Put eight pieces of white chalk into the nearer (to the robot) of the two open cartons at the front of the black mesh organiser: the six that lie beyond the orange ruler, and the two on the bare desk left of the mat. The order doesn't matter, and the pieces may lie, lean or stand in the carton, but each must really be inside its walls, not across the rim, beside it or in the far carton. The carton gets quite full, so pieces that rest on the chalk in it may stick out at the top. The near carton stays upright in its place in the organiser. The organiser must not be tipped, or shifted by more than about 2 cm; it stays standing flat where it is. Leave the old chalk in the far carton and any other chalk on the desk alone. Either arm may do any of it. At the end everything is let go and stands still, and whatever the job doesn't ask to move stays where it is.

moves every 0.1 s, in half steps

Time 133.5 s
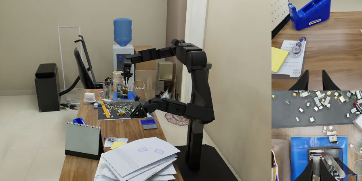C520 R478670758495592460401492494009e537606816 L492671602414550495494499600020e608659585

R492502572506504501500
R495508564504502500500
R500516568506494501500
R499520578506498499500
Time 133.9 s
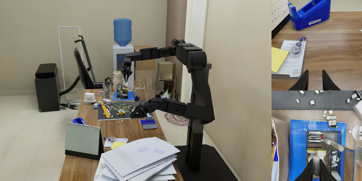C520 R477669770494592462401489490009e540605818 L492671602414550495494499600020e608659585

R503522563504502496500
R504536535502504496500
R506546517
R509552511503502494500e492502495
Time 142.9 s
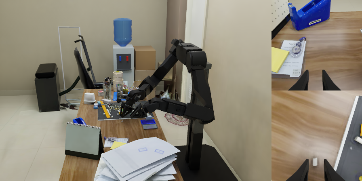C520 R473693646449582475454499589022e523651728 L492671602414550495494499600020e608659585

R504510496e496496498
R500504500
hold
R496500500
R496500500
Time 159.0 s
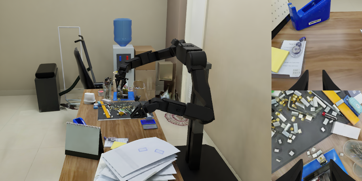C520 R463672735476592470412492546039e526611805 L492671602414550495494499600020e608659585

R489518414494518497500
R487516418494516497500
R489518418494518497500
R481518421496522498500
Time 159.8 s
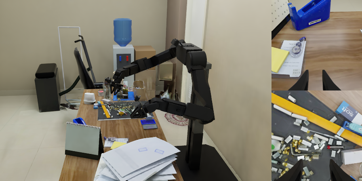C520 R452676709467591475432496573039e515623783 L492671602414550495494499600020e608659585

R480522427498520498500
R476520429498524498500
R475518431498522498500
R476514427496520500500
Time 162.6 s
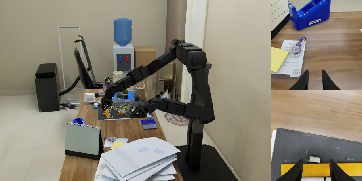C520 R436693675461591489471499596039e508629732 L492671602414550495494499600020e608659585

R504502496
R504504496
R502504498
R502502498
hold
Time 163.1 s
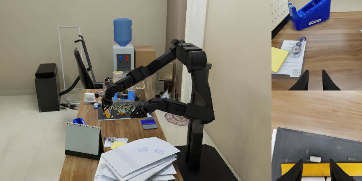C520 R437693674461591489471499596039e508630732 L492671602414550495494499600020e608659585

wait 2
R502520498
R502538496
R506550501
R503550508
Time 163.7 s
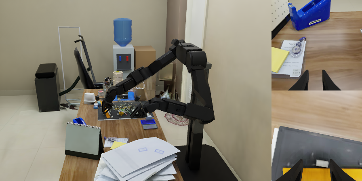C520 R437699672460591487469500595039e509631729 L492671602414550495494499600020e608659585

R496534516
R496520514
R497508510
R499504506
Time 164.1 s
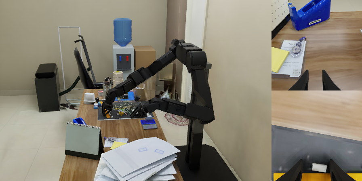C520 R437702673461591488470499595039e509631727 L492671602414550495494499600020e608659585

R500502504
R500502504
R500500504500502500470
R500500504500502500470
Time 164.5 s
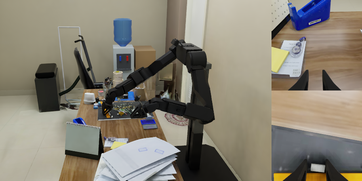C520 R437702673461591488470499596023e509631727 L492671602414550495494499600020e608659585

R500502504500502500483
R500502504500500500491
R500502504500500500491
R500502504500500500491
R492494503500500502490
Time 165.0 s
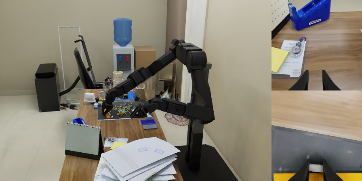C520 R437702673461591488471499596019e509631727 L492671602414550495494499600020e608659585

R486486500499502506490
R480478502499502506490
R478470500499500506490
R480442500
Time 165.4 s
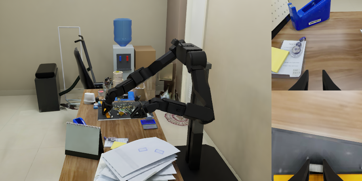C520 R437701673460591489472499596019e509631727 L492671602414550495494499600020e608659585

R480410500
R477416493497496510490
R474446501499496512490
R483478508501498506490
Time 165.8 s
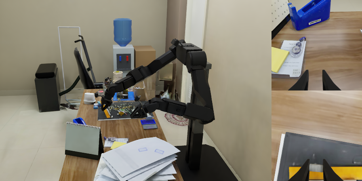C520 R436692671459590486471501596019e508629730 L492671602414550495494499600020e608659585

R485486510
R487488513
R487488513
R487488513
R489488505
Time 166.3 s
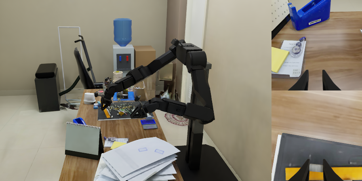C520 R435691673458590487472500596019e508629731 L492671602414550495494499600020e608659585

R494490499
R498494498
hold
hold
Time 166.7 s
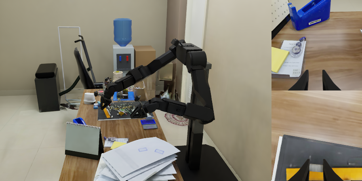C520 R434690672458590487471500596019e507628732 L492671602414550495494499600020e608659585

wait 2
R514482522500502500490
R528466541500504498490
R536464554
R547480551498500498490
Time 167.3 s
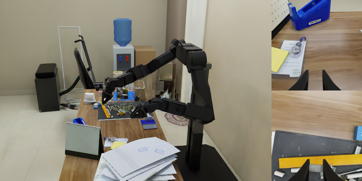C520 R437682683457590490475499597019e507629743 L492671602414550495494499600020e608659585

R554484542498500496490
R538490518
R533492526
R542498543498500496490
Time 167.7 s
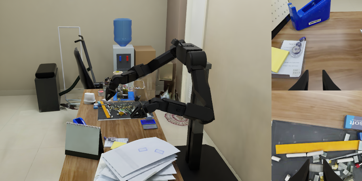C520 R443678689458590489475500597019e508630754 L492671602414550495494499600020e608659585

R545500565500504496490
R531504548
R532504536
R540502543498500496490
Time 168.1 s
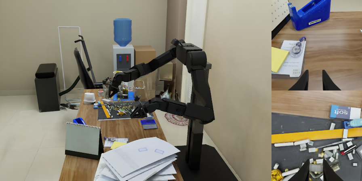C520 R448676700458590490477499597019e511631765 L492671602414550495494499600020e608659585

R545502565499504494490
R529506551
R528502541
R535498544498502496490
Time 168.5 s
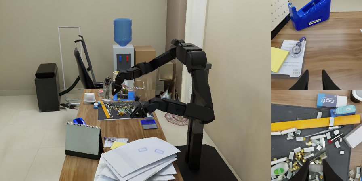C520 R454675710459591492478499598019e515631776 L492671602414550495494499600020e608659585

R541498565498504496490
R526502553498506498490
R529500545
R535498546496502496490e525486549
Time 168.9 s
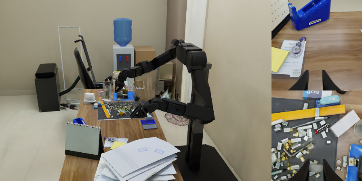C520 R457674720459591493481499598019e519630784 L492671602414550495494499600020e608659585

R541498563499504494490e531480564
R526502553502504496490
R528498539
R540502543497502494490
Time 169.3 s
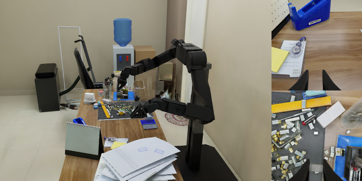C520 R463672731460591494483499598019e524626795 L492671602414550495494499600020e608659585

R545502567497504492490
R528502553498506496490
R527498543e528480539
R533498544496502496490e532476542
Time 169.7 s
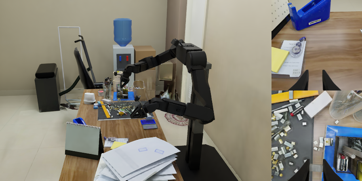C520 R467671740461592494485500599019e530624803 L492671602414550495494499600020e608659585

R538496571501504494490
R526500553500504496490
R523504543498504496490
R523502549497502494490
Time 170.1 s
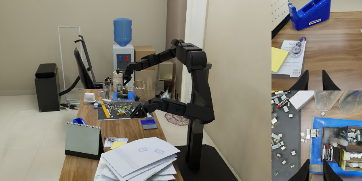C520 R473669752463593495486499599019e537618812 L492671602414550495494499600020e608659585

R526500573499506494490
R516500560500508496490
R513504550
R511506547496502496490
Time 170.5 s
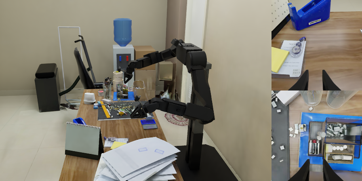C520 R475668763464593496487500599019e545614818 L492671602414550495494499600020e608659585

R512506574501508494490
R507504565500508496490
R503520545498508498490
R507536529498506496490
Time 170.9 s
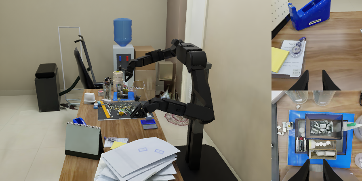C520 R476668772463593497489499599019e550610822 L492671602414550495494499600020e608659585

R507540525499506494490
R505532525499506494490
R505528525499506494490
R504524523500504496490
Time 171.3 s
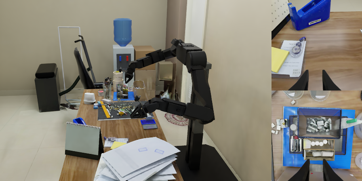C520 R476673775465594497490500599019e551611823 L492671602414550495494499600020e608659585

R504524521
R504524521498506496490
R506526521498506496490
R504520519498506496490
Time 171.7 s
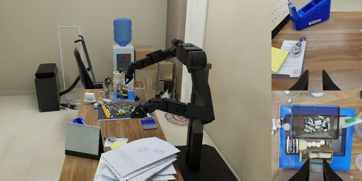C520 R476675776465594497490500599019e552612823 L492671602414550495494499600020e608659585

R504514515500504496490
R503510510
R503508510
R503510510
R503508510
R503508508
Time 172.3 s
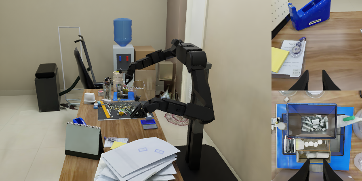C520 R476676777465594497491499600019e552612823 L492671602414550495494499600020e608659585

R502504504
hold
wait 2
R502506486
R501510476
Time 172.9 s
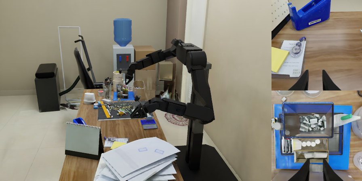C520 R476676778466594498493499600019e552612823 L492671602414550495494499600020e608659585

R502510468
R502516464
R502522466
R503524470
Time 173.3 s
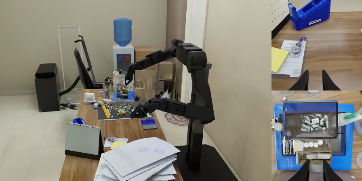C520 R477678776466594498494500600019e551613822 L492671602414550495494499600020e608659585

R503522472
R503522474
R503524476500498500490
R501522476
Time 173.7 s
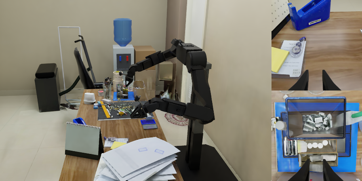C520 R477681775466594498494500600019e551615821 L492671602414550495494499600020e608659585

R500516480
R500510484
R502510484
R502508484
R502508484
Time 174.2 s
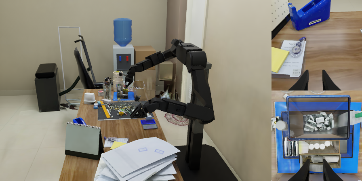C520 R477682774466594498494500600019e550616821 L492671602414550495494499600020e608659585

R502508486
R501504490
R500502496
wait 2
R498500496
R497500494
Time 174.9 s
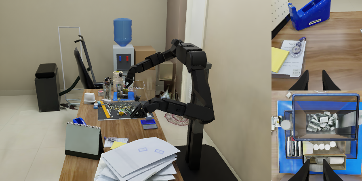C520 R477683772466594498493500600019e549617820 L492671602414550495494499600020e608659585

R497498494
R496496498
R496494502500500502514
R496494502500500502513
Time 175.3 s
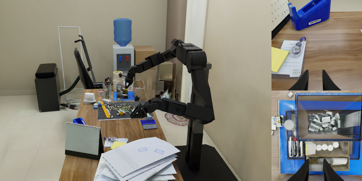C520 R477683771466594497492500600025e549617820 L492671602414550495494499600020e608659585

R496494502500500500511
R496494502
R496496504
R496496502
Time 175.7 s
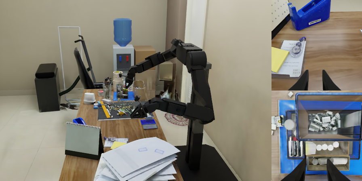C520 R477683771466594497492500600031e549617820 L492671602414550495494499600020e608659585

R490490503
R486484502
R488462501
R496444500
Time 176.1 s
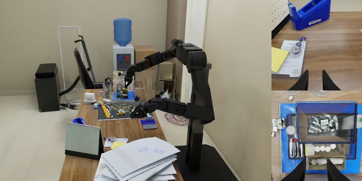C520 R475679772468595498493500600031e548616820 L492671602414550495494499600020e608659585

R501416506
R509400513
R504426517499502506500
R501466506
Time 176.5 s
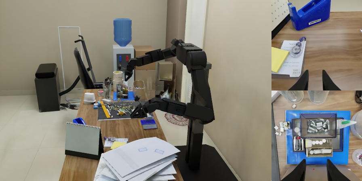C520 R475666774466594498494499600031e550610822 L492671602414550495494499600020e608659585

R507494495
R507498495
R507498495
R506498497
